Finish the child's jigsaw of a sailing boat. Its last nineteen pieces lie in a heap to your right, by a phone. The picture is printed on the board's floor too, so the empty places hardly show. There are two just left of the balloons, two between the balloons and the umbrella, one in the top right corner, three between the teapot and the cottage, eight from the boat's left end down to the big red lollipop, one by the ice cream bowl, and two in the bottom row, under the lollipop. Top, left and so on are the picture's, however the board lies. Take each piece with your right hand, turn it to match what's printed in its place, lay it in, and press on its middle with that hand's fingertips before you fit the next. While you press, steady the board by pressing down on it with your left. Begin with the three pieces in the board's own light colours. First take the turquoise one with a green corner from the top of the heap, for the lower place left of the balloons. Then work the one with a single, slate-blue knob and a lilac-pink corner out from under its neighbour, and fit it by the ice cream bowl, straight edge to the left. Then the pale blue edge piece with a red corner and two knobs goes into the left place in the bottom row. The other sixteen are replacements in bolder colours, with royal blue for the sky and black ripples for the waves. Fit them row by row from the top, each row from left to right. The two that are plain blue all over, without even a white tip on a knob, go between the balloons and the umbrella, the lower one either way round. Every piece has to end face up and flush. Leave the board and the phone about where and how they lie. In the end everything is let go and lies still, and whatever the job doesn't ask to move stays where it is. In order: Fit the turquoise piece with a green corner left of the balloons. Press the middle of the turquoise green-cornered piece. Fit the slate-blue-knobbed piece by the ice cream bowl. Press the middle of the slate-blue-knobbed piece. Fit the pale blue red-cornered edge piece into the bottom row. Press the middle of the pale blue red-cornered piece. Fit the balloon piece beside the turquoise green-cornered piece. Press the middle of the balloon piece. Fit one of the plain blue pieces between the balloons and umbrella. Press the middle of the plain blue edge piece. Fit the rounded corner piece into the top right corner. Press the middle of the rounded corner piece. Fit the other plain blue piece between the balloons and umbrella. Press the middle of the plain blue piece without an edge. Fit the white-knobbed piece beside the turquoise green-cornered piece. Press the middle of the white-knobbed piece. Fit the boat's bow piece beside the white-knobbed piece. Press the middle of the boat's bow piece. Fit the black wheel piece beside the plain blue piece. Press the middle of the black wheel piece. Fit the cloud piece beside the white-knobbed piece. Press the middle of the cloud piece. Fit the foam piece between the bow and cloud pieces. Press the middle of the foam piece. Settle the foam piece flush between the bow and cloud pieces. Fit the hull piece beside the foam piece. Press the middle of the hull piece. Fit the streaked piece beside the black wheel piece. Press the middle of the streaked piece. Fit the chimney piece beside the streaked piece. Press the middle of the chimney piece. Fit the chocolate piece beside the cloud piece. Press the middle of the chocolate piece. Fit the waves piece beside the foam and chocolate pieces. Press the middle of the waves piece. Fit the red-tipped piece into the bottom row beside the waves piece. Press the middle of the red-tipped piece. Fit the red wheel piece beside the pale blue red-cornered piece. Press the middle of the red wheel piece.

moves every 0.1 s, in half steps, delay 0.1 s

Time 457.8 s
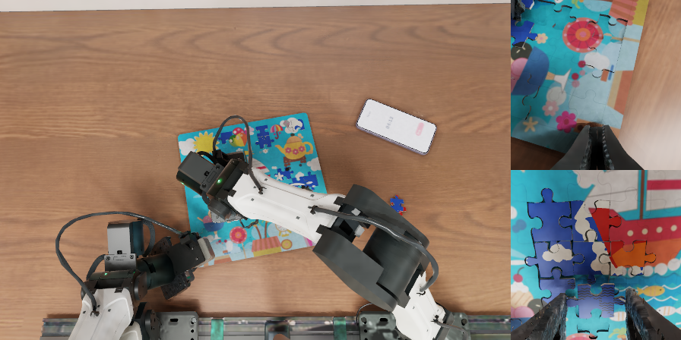C571 R490718306501598518598495517041 L472719277560575528544499410000

R500502500 L488522479489498509500
L488522479488498511500
L488522479488498511500
L488522479489498509500
L488522479488498511500
R500504500 L488522479488498511500
R498506499 L488522479489498509500
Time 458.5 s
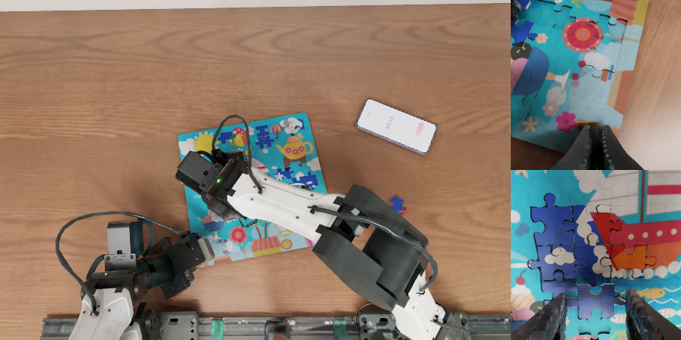C571 R490718306501598519598495517041 L472719277560575528544499410000

R499510497 L488522479488498511500
R499510496 L488522479488498511500
R501508496 L488522479489498509500
R504508495 L488522479488498511500
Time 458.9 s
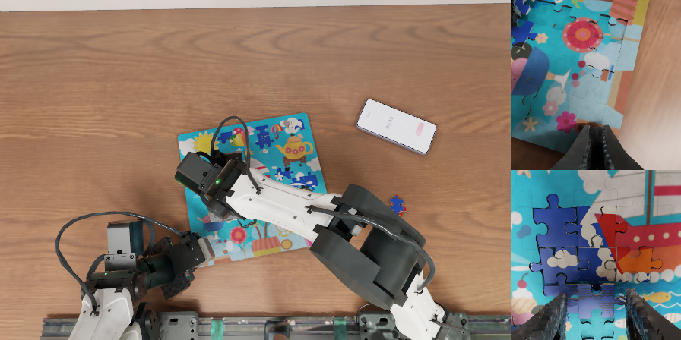C571 R489719306501598519598496518041 L472719277560575528544499410000

R506508496 L488522479488498511500
R506508496 L487522481488498511500
R508508494 L488522479490498511500
R508506494 L488522479488498511500
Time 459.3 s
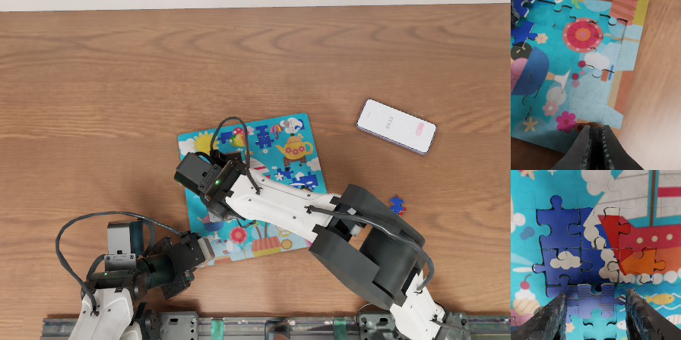C571 R489719307500598519598496518041 L472719277560575528544499410000

R506506494 L488522479488498511500
R506506496 L488522479489498509500
R508504496 L487522481489498509500
R508506496 L488522479488498511500
R508506496 L489522477488498511500
R508504496 L488522479491498509500
R505502497 L487522481491498509500
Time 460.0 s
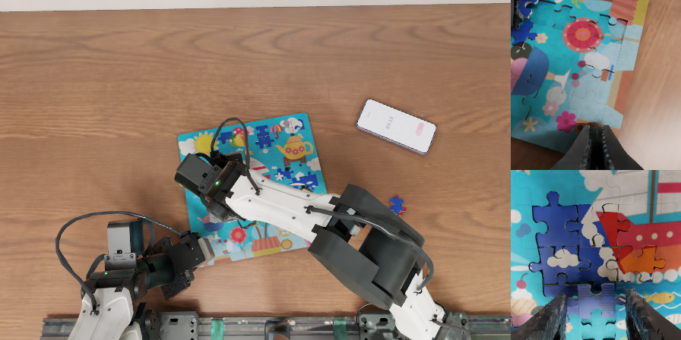C571 R489719306501598519598496517041 L472719277560575528544499410000

L488522479491498509500
L488522479491498509500
L488522479491498509500
L489522477491498509500
R499498502500500500509 L488522479491498509500
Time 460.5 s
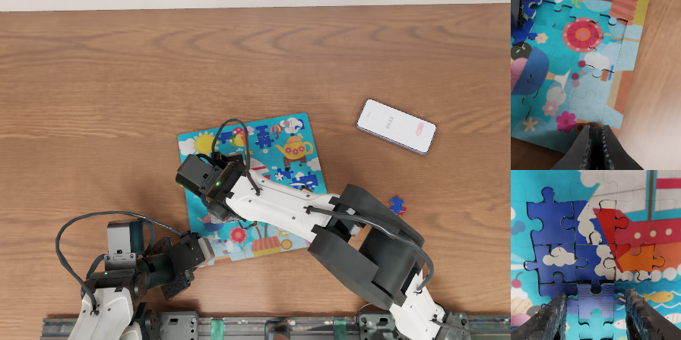C571 R490720306502598519598495517041 L472719277560575528544499410000

R499498502500500500509 L488522479491498509500
R497494501501500503505 L488522479488498511500
R495488503503500503500 L489522477488498511500
R492488504 L488522479489498509500
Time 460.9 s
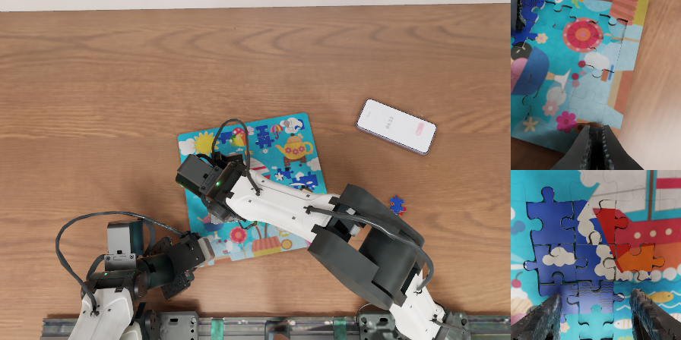C571 R490720306502598519598495517049 L472719277560575528544499410000

R487488506 L487522481490498511500
R487488506 L488522479488498511500
R487488506 L488522479488498511500
R487488506 L488522479490498511500
R487488506 L488522479490498511500
R487488506 L487522481490498511500
R490490505 L488522479488498511500
R493492502 L488522479488498511500
R497496501 L488522479488498511500
R497496501 L488522479488498511500
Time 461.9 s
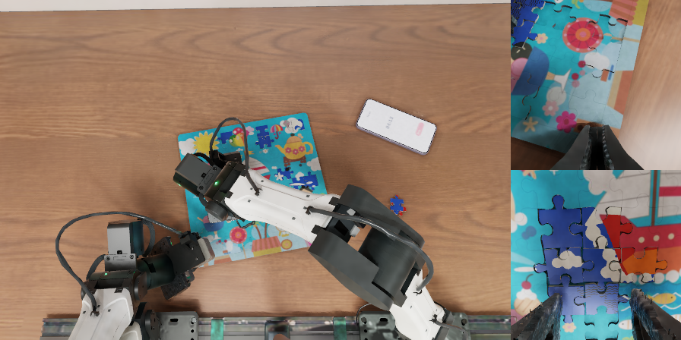C571 R488719306500598520598496517049 L472719277560575528544499410000

L488522479488498511500
L488522479488498511500
L488522479488498511500
L487522481488498511500
R500500500500500500460 L488522479488498511500
R500502500500500500460 L488522479488498511500
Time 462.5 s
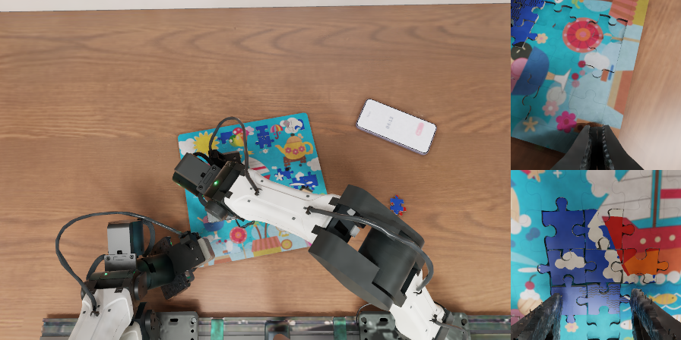C571 R488718307500598520598496517038 L472719277560575528544499410000

R500504500500500500473 L487522481490498511500
R500506500499500497492 L488522479490498511500
R503510497 L488522479488498511500
R503514497 L488522479488498511500
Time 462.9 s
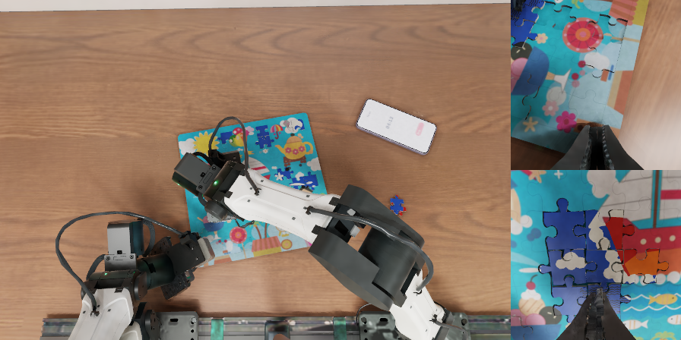C571 R488718307500598520598497517000 L472719277560575528544499410000

R508522494497500495500 L487522481490498511500
R513526494496500492500 L488522479488498511500
R513532492494500492500 L488522479488498511500
R513534492494500492500 L488522479488498511500
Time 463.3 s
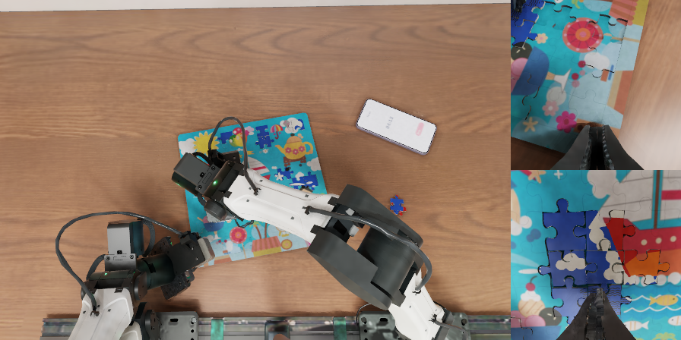C571 R488719307501598520598496517000 L472719277560575528544499410000

R511528491496500492500 L488522479488498511500
R511526493496500494500 L488522479490498511500
R513530492494500492500 L487522481490498511500
R513528492494500492500 L488522479488498511500
R513528492494500494500 L488522479488498511500
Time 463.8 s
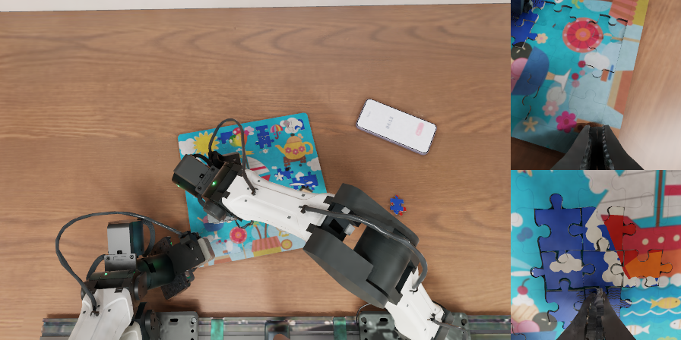C571 R488720306502598520598495517000 L472719277560575528544499410000

R513528492496500494500 L488522479488498511500
R513528492496500494500 L488522479488498511500
R513528492496500494500 L487522481490498511500
R513528492496500494500 L488522479488498511500
R513528492496500494500 L488522479488498511500
R513528492496500494500 L488522479488498511500
R513526492496500494500 L487522481490498511500
R513526492496500494500 L488522479488498511500
R513526492496500494500 L488522479488498511500
R513526492496500494500 L488522479488498511500
R513526492496500494500 L487522481490498511500
R505508497499500497500 L494506494498498506500
R497490501501500503500 L499492508508500501500
R492476504504500506500 L497474527523500501500
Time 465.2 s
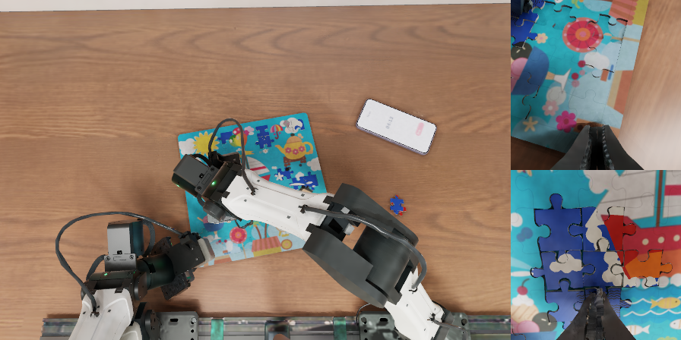C571 R488720306502598520598494517000 L472719277559575529544499410000

R489460507505500510500 L498458544537500504500
R487450508506500513500 L498446550543502504500
R484442510508500513500 L501440549544502502500
R499436510508516513540 L504456531530504499500
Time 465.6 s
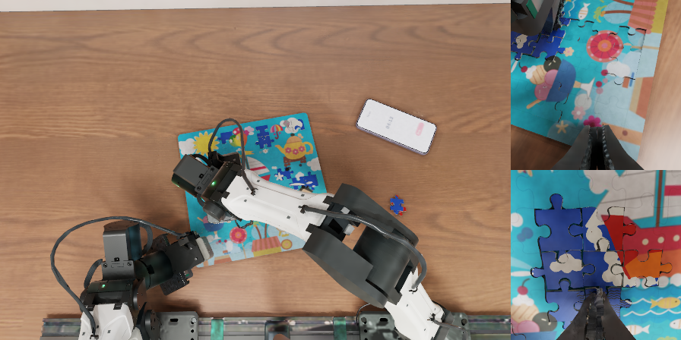C571 R488720307502598520598494517000 L471715282556572542545516412000

R516430509508532513540 L506470519518504497500
R543424510509546511534 L508480509508504496500
R566428509508552509512 L508480509508504496500
R558442511506540508506 L508480509508504496500
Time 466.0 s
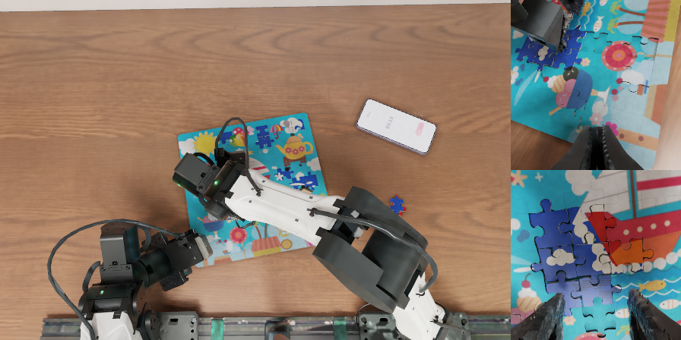C571 R491716306503598521600496505048 L470713284555569546545522414000

R567452514506544508500 L508480509508504496500
R577456511506546506500 L508480507506504496500
R563458508506538506500 L508482507506504496500
R566456509506540506500 L507480511500490500500
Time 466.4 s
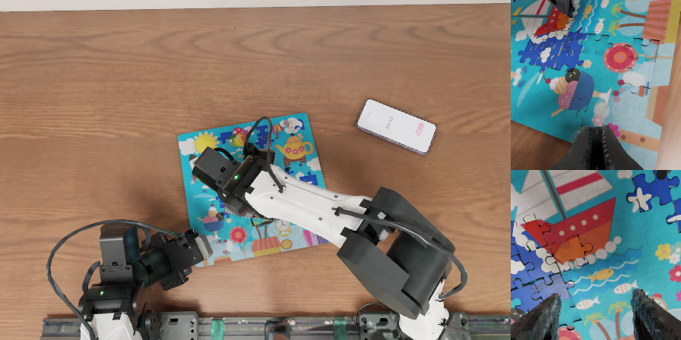C571 R501713306508598520599496483051 L471713284556569547545523414000

R578460507506544506500 L503478516496474507500
R565462507505536504500 L494482519496470507500
R569464508507540504500 L480480534491456509500
R576466506507544504500 L475480538487448513500
